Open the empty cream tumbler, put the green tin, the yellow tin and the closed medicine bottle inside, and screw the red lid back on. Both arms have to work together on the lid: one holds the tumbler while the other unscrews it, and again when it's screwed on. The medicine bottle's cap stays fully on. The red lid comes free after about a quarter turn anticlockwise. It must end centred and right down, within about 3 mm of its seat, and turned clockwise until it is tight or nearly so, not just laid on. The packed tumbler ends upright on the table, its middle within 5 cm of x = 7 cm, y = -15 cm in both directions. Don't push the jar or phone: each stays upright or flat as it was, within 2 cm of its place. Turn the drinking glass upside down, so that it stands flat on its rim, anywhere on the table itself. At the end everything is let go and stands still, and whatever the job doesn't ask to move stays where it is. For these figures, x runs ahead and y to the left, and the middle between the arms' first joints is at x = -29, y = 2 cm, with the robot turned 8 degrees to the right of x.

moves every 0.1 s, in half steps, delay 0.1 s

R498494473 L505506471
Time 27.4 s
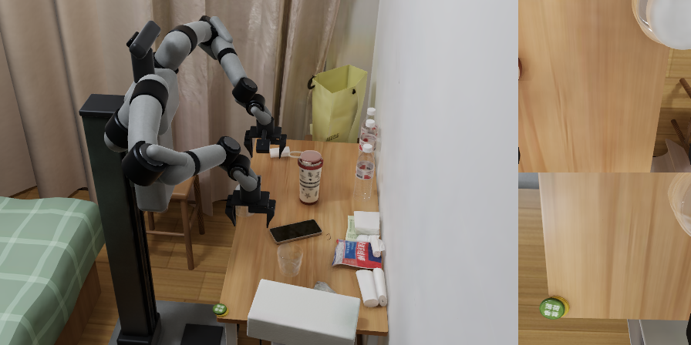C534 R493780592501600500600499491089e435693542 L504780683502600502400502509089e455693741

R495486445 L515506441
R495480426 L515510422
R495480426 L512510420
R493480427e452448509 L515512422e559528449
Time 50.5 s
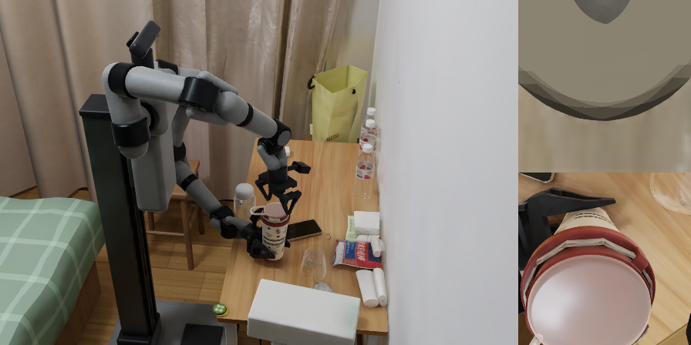C534 R513776609504600498562496421089e463669580 L516814604574501433433499426068e424776687

R497500503 L501504504
R497502503 L501504504
hold
hold
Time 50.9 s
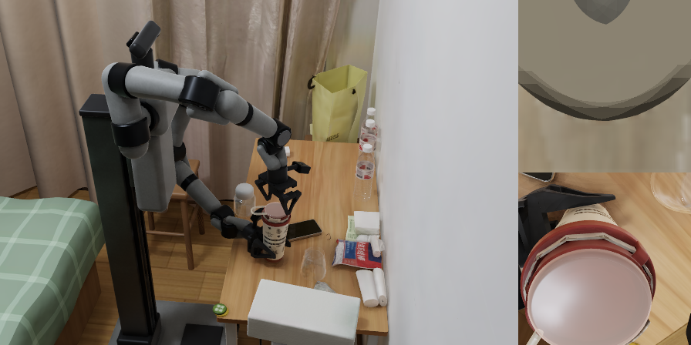C534 R513776609504600498562496421089e463669581 L517815605574501433433499426068e424776687

hold
L497506499
L497512499
L499512498
L503508497
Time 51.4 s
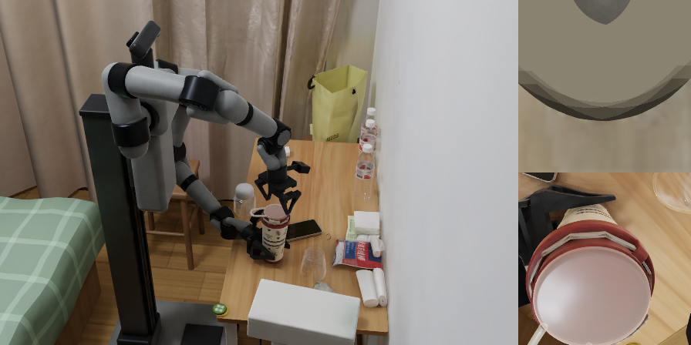C534 R512776610503600498562497421089e464669581 L516817605574502433433500426068e424776686

L503502497497500499519
L504496499497500499519
L504496499499500498517
hold
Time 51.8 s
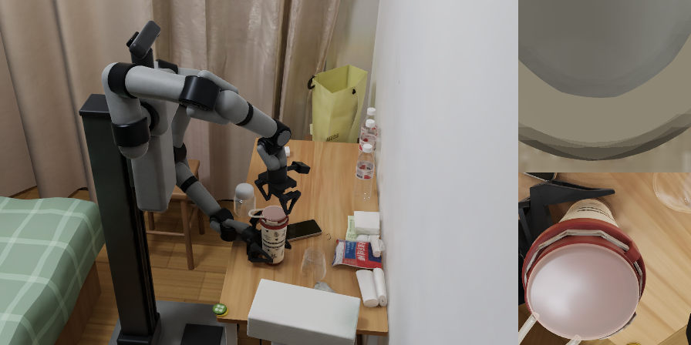C534 R512776609503600498562497421089e464669581 L516818604574501433433499426083e425776685

L504500501
L504502501
L503502501
L496496506
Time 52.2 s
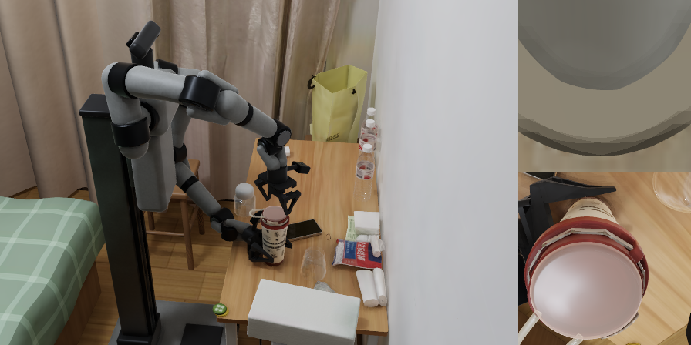C534 R512776609503600498562497421089e464669581 L517817604574500433433499426085e425776685

L489490510
L483490514
L475498512
L477506507
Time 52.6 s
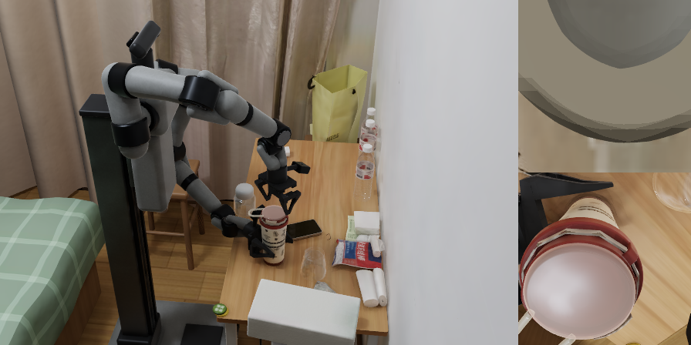C534 R512776609503600498562497421089e464669581 L517814606574498433433501426085e424776687

L486508502
L491508499
L491506499
L491506499
L491508499
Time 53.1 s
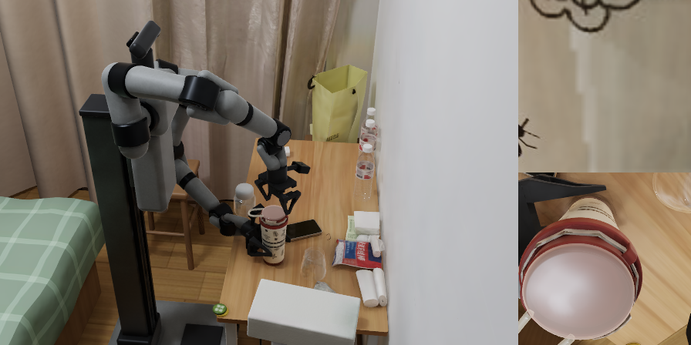C534 R512776609503600498562497421089e464669581 L515813607574499433433500426085e422776689

L494508500
L496504499
L497502499
L498504501
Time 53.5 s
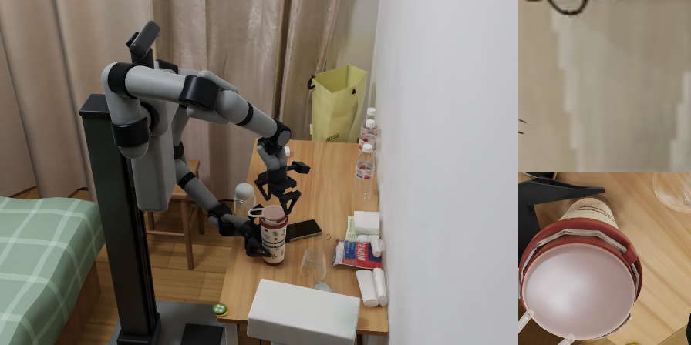C534 R512776609503600498562497421089e464669581 L515814607574500433433500426085e422776689

hold
hold
L500498500500500500460
L500498500500500500460
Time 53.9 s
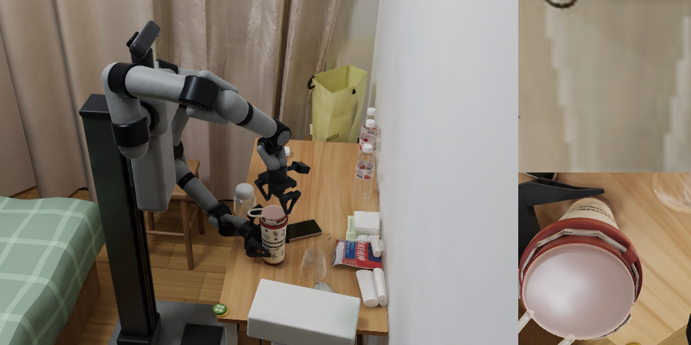C534 R512776609503600498562497421089e464669581 L514814607574500433433500426078e422776689

L500502500501500502460
L500502500501500502460
L500502500500500500460
L498502501500500500460
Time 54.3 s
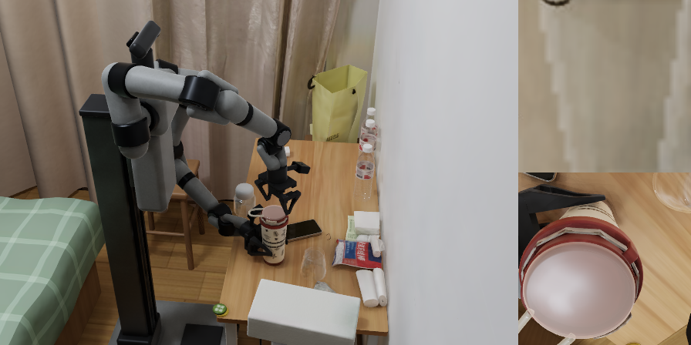C534 R512776609503600498562497421089e464669581 L514814607574500433433499426070e422776689

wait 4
R490506509500510500500
R483514520500522500500
R487524513498514501500
R489534506e514508523
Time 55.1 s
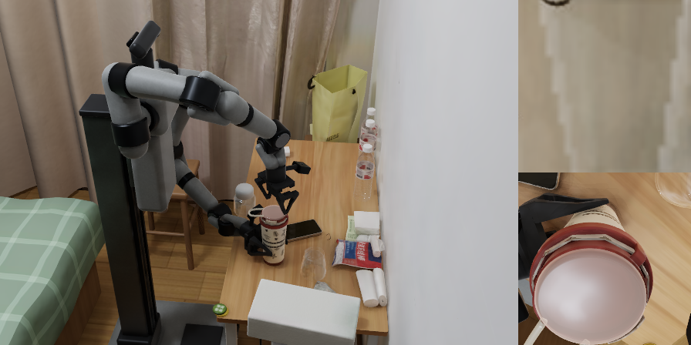C534 R511777612503600499554497416089e464669581 L514814607574500433433499426070e422776689

R497536497e514506523
R504530501
R508514506501500497460
R501508502500500500460
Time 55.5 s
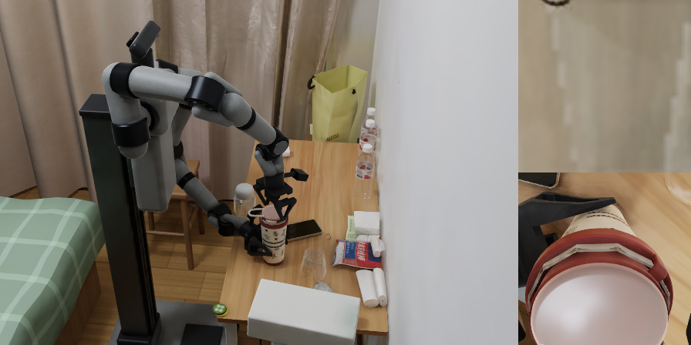C534 R510783612503600498554497416083e467671584 L514814607574500433433499426070e422776689

R501502497498500501460
R501502497500500500460
R502502499499500498460
R501502497500500500460
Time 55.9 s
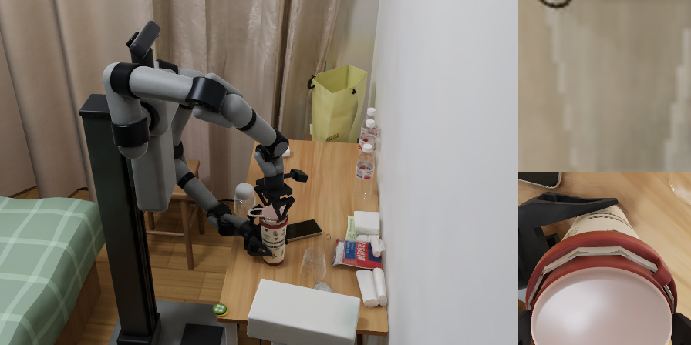C534 R510784612503600498554497416072e467672584 L514814607574500433433499426071e422776689

R500502500500492500490
R502502499500484500490
R499502498498470501490
R500502500498462501490
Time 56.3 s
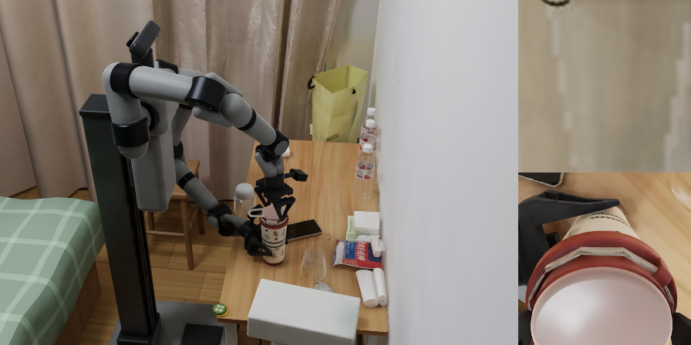C534 R510784612502600499560498420072e467671585 L514814607574500433433499426071e422776689

R499500498497458499490
R499500498497458499490
R501500497497458499490
R501500497496458499490e496498493
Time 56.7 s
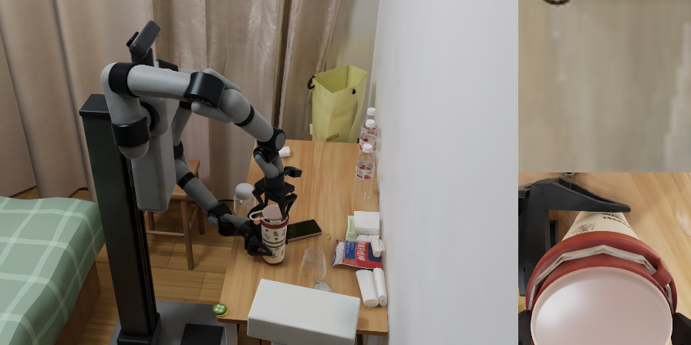C534 R510784612502600499580498440072e466669586 L514814607575500433433499425071e422776689

R501500496496458499490e496500487
R501502496498462501490
R501502497500462500490
R500500500500500500490
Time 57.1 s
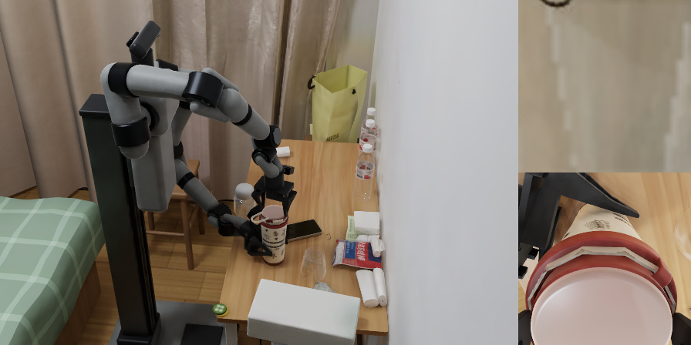C534 R510784613502600498592498461072e465669585 L514814607575500433433499425071e422776689

R500500500500500500490
R503500501500488500490
hold
hold
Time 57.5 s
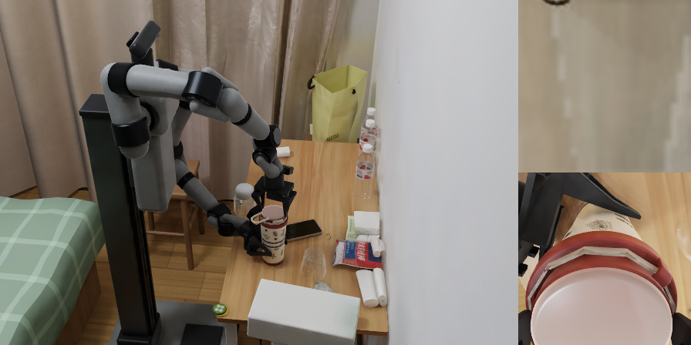C534 R510784612501600498592499462072e465668585 L514814607574500433433499426071e422776689

hold
R502498499499490496490
R502496499498484494490
R504494499499480496490
R504494499499476498490e494498487
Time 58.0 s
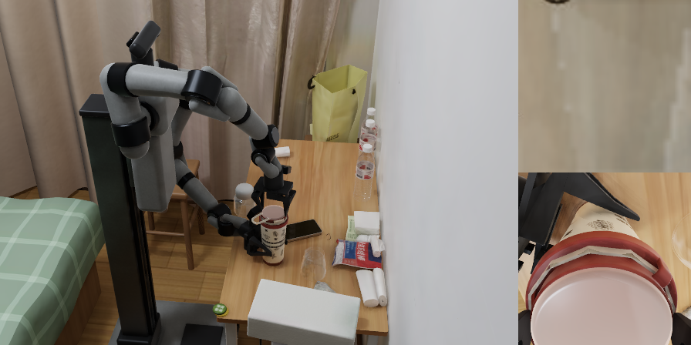C534 R510784612502600498595497469072e464668585 L514814607574500433433499426071e422776689

R506494498499474498490e493500483
R504496499500476500490
R503496497500474500490
R504496499499472498490
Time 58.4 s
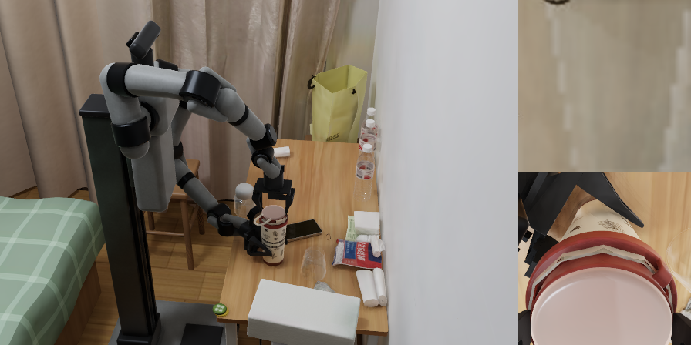C534 R509784612502600498599498487072e464667584 L514814607574500433433499426071e422776689

R504494499499472498490
R504494499497472499490e493502483
R504496499497472499490e493504479
R506496498499474498490
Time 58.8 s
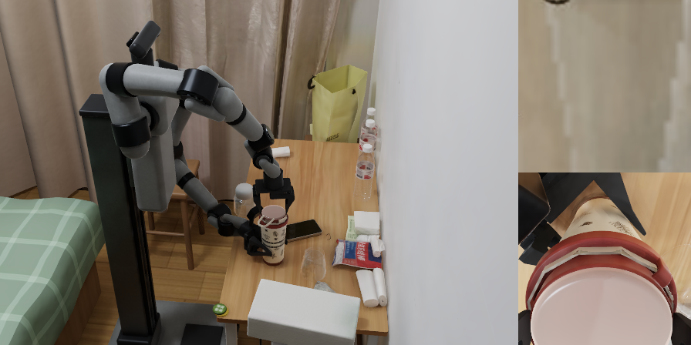C534 R509784612502600498600498509072e462666583 L514814607574500433433499426071e422776689

R504496499499470498490
R504496501499468498490
R504496501499468498490e493502483
R506496498500468500490e493506479
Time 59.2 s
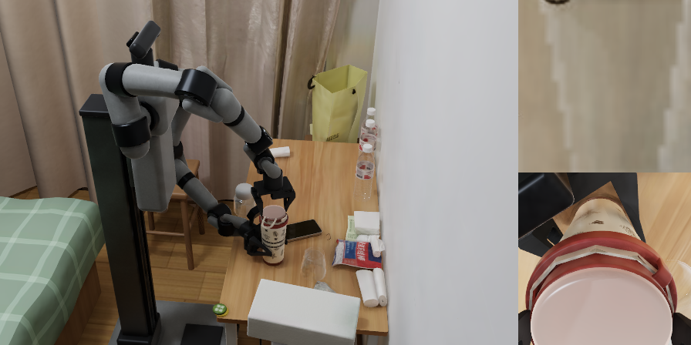C534 R509784612502600498595498530072e461666582 L514814607574500433433499426070e422776689

R508496498500470500490
R506496498499468498490
R506478498499482498490
R506460498e477486480
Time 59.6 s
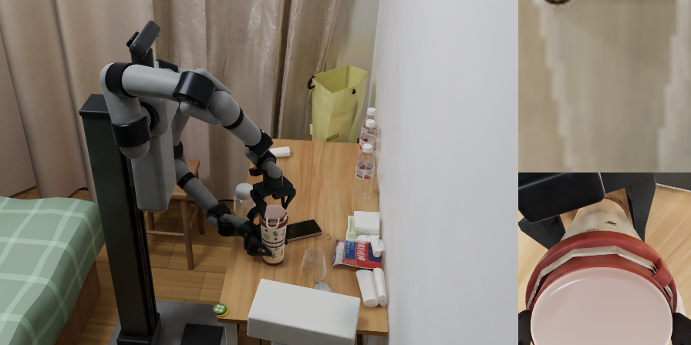C534 R509784612502600499586499551072e460666579 L514814607574500433433499426070e422776689

R506450500e473484475
R508452499
R506470498
R503486501
